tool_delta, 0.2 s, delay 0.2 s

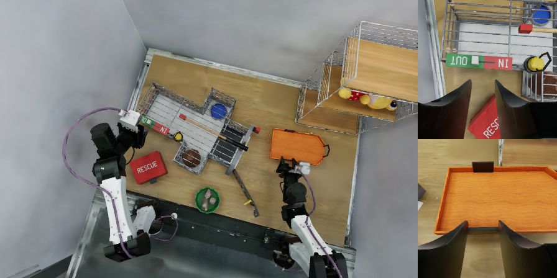R 351 1020 111, 16 25 95, 99 0 -17, 44. L -257 878 212, 35 57 75, 92 -3 -40, 33. Camera 1117, 0 98 19, 100 0 0

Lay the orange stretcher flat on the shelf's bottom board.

R493547494503497499456 L469567469492482507501
